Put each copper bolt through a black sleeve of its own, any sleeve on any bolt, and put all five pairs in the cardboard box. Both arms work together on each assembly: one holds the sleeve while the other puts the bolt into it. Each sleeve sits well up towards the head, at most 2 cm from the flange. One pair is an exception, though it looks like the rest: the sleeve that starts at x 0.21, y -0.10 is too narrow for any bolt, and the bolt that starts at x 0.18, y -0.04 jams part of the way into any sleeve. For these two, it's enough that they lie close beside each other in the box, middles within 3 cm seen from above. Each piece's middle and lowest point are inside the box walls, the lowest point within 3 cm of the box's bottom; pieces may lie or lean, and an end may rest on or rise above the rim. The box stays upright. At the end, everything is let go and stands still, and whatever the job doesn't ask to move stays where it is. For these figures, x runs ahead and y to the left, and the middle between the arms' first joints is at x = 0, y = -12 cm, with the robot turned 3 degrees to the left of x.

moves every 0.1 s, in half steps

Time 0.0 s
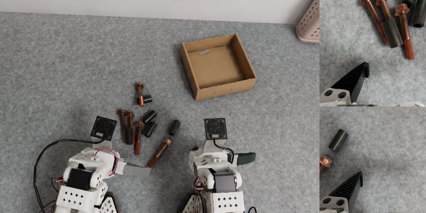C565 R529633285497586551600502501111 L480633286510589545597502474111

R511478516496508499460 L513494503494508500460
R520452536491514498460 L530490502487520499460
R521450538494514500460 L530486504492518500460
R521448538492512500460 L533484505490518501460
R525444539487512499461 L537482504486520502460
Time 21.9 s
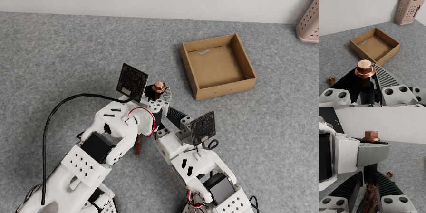C565 R503599296449528581586521547017 L511590302556541572582483445013

L500502500498500501520
L500500500500500500505
hold
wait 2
L484502502498494501500
L468500503499488502500
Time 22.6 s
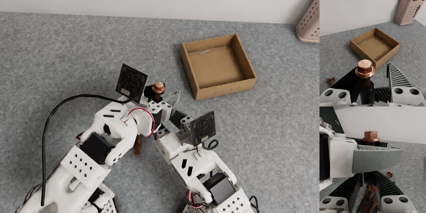C565 R503599296449528581586521547017 L510590302556541572582483445025

L461486488501488502500
L463470473502494499500
L479460477501498498500
L492450488502500499500
L497460497
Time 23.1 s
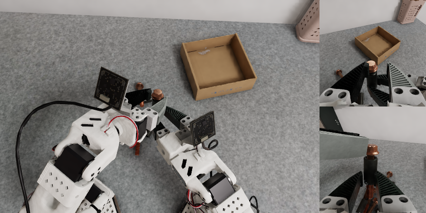C565 R503600296449529581586521547017 L505584297554543572583484447025

L496484501
L494496502
L496494501
L496494501
L496494501
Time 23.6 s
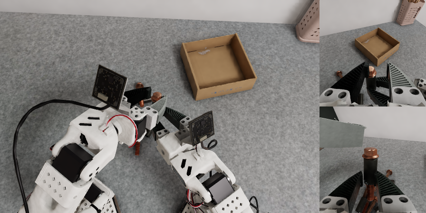C565 R503600296449530581586521547017 L505583297554543572583484447025

hold
hold
hold
hold
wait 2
L476490490499494502500
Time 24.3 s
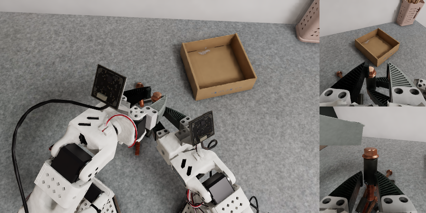C565 R503600296449530581586521547017 L504583296553544572584484448025

L452478478496486507500
R509502510496508501490 L457488487496484507500
R516504518493516504490 L473508499494486508500
R519506524491518507490 L476520505490488509500
R519506524490518507490 L476520505490488509500
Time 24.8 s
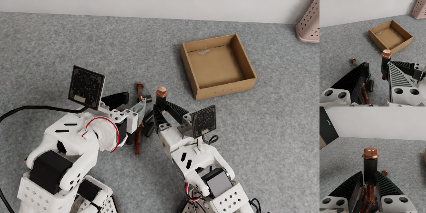C565 R505601299455532583589524539017 L495583295541553574590486460025

R526510532486524508490 L468530505483482513500
R530514541484530511490 L458538507477478515500
R533516545482532511490 L456538506477476515500
R533516545483530513490 L456538506479476512500
R536514548483532513490 L456538506476474511500
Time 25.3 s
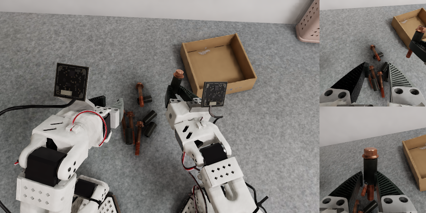C565 R512604310474542587593535511017 L485589297520566572598491482025

R538516547483530513490 L457542504472474510500
R536516548483530515490 L457542502474476509500
R537516550484530517490 L455542502473474508500
R539518549483530515490 L457540504472474506500
R541520549482530516490 L455540504472476504500
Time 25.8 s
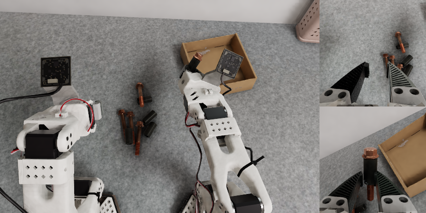C565 R522609324491553584587545481017 L473598299499580560600496507025

R541520551482530517490 L454538505474476503500
R542518553484530517490 L456534506475476501500
R544516554486530518490 L455538504475476499500
R542518555486530518490 L454536505477476498500
R526510532491518511490 L472522504487486497500
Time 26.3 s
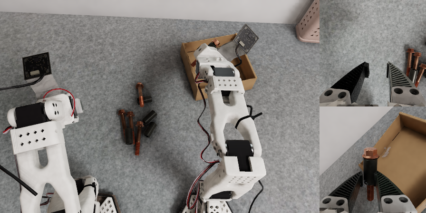C565 R532614337502565576572552454017 L462607300490592537596499528025

R526506532494516510490 L472522504487488497500
R532516539489520513490 L464524506484486496500
R530516533489520513490 L469518507487486497500
R517516524496512507490 L483506507498494501500
R510520520501506504490 L495500504
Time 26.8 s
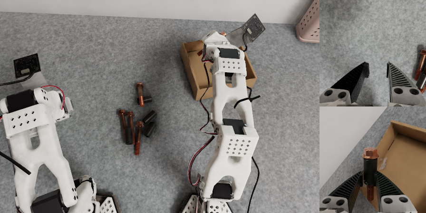C565 R537618345505569572563553444017 L456612300490596525593501536025

R510526514497506505490 L497498503
R509518510497506505490 L497500503
R509510510501506504490 L497500503
R506512507 L497500503
R507514504497504503490
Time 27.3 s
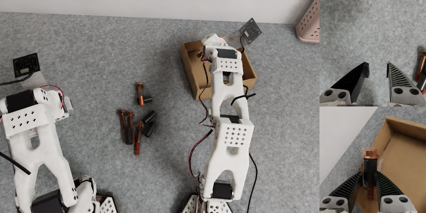C565 R538623348506571570561553441017 L456612300489596526593501536025

R506510507
R508510506499506502490
R507508504
R504504501
hold
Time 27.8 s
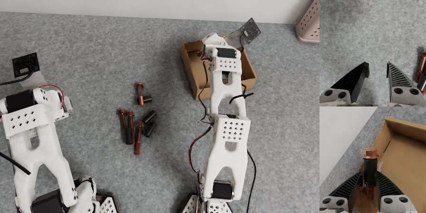C565 R538624350506571570560553441017 L456612301489596527593501536025

R503500497
hold
R503502497
hold
hold
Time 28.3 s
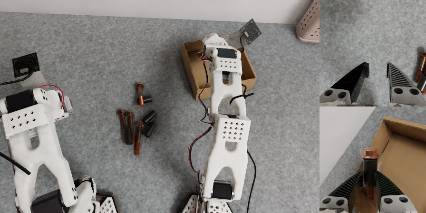C565 R538625349507571570559554440017 L456612301489596527593501536025

hold
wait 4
R500514500
R501526502498500501490
R500528500
R500524500496500501490
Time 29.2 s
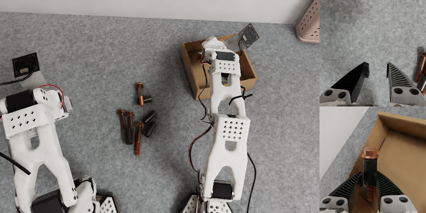C565 R539628349507572569559553439017 L456612301489596527593501536025

R500518500
R500518500496500501490
R500520500
R500518500
R500518500498500501490
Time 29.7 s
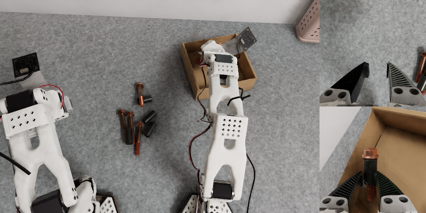C565 R539632349506573568558552438017 L456612301489596527593501536025

R500512500
R498506501
hold
hold
R500504500
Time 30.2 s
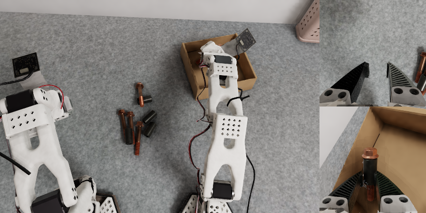C565 R539633349506574567558552437017 L456612301489596527593501536025

hold
hold
hold
hold
R500500500500500500514
R500500500500500500513
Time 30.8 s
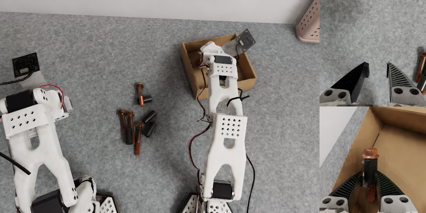C565 R539633349506574567558552438022 L456612301489596527593501536025

R500500500500500500511
R499504498
hold
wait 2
R494482493498498501500
R486460487496496501500
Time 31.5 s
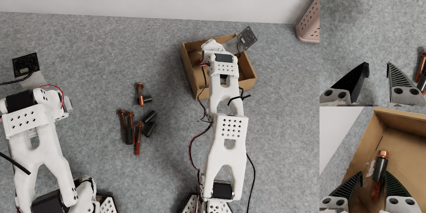C565 R539629349507572569558553438029 L456612301489596527593501536025

R477442469494492500500
R472442452489490499500
R458468445484482496500
R449496446478478496500
R458506456481482497500
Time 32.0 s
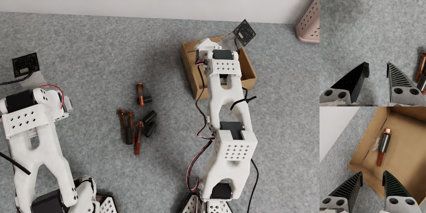C565 R531620338501580560564545438029 L456612301489596527593501536025

R460500459484480496500
R451500449480474495500
R462500461486480496500
R464502462486480496500
R455502452481474493500
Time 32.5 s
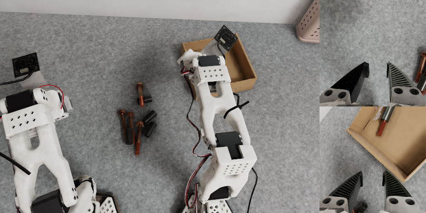C565 R520620327494588547575535444029 L456612301489596527593501536025

R466500466486478496500
R469500465486478496500
R456498454483472492500
R448498448481466493500
R455500450483466490500
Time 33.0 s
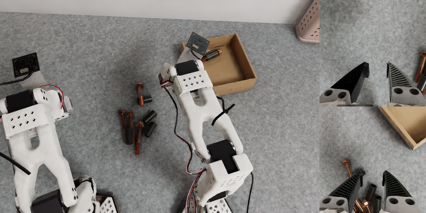C565 R509619316490594532588523458029 L456612301489596527593501536025

R454496455485466492500
R453492457487466491500
R455496459487466491500
R459502457485466490500
R458502456485464490500
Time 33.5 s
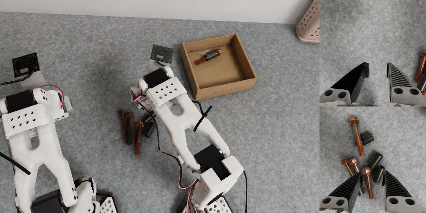C565 R500619305491598516597512479029 L456612301489596527593501536025

R459500457487464489500
R462500461489466489500
R468500467489472491500
R476500474492478492500
R484510482495482495500
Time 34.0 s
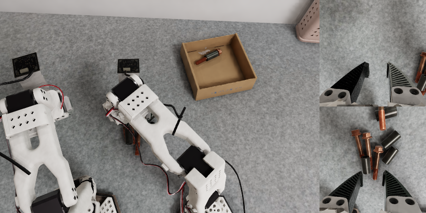C565 R491619295497600505600503502029 L456612301489596527593501536025

R489518489497486497500
R491518490497490497500
R493518491497492497500
R493518491497490497500
R495518491496490495500
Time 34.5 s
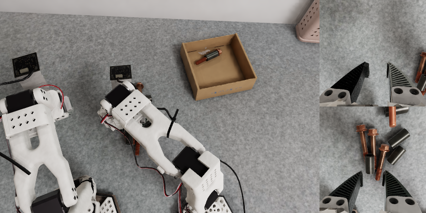C565 R489622293498600504600501509029 L456612301489596527593501536025

R495516491497492497500
R495514491497492497500
R496508493498494499500
R499506496
R499504498
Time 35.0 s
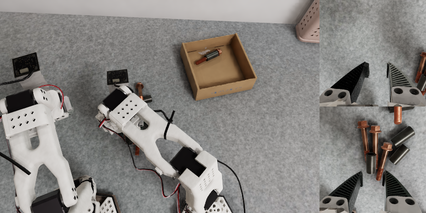C565 R488624292499600502599500511029 L456612301489596527593501536025

hold
hold
R497518497499498498491
R496532495498500499491
R500530492497502497494
R501524496
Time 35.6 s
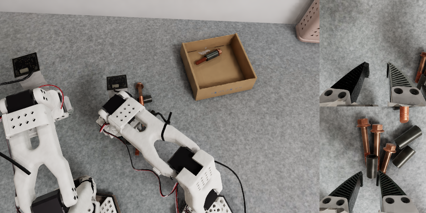C565 R487629292500600502599500512021 L456612301489596527593501536025

R501520498
R501518498
R499516498
R501516498
R501516498
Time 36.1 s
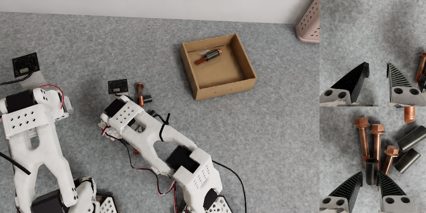C565 R487633292500600502599500512021 L456612301489596527593501536025

R501516498
R501510498
R501504498
hold
hold
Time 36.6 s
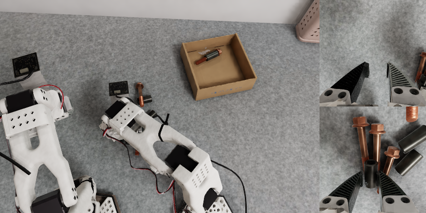C565 R487635292500600502599500512021 L456612301489596527593501536025

R499502498500500500479
R499502498500500500479
R500500500500500500483
R502500499500500500483
R499500498500500500483
R498470501
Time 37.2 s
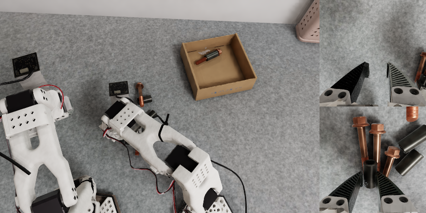C565 R488634291501600501599498512017 L456612301489596527593501536025

R497440503503498503490
R495450505505498505490
R507466509510498512490 L530510504492506494500
R519472509514496515490 L558516507487514489500
R523474508514494515490 L566520506482516488500
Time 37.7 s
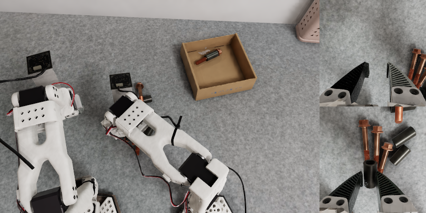C565 R489625292495600507599504514017 L460613302493597525595499532025

R525478508516494514490 L564520507481516491500
R523478508521494515490 L569518508481516493500
R521482507518494514490 L561514510486514496500
R523482508520494511490 L560514508485512498500
R525478508522494512490 L565516509481512499500
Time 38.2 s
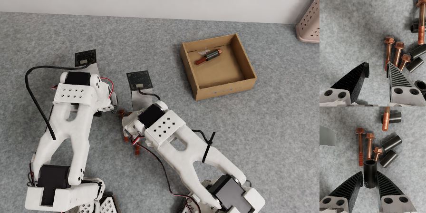C565 R495620293481595523597514521017 L479619304501600507598498520025

R523480508522496511490 L561514510484512500500
R525480508524496510490 L551530511490508501500
R527476509528496511490 L544546510494506502500
R521482509521498509490 L532536510
R523480508522498506490 L514512504
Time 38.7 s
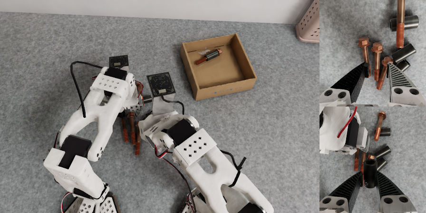C565 R501615295472587541595518526017 L489628306500600497599501515025

R529474508531498508490 L505500503
R534470509537500506490 L505498505
R534472509537500504490 L505498503
R534472509538502502490 L505498503
R534474509535504500490 L505498503
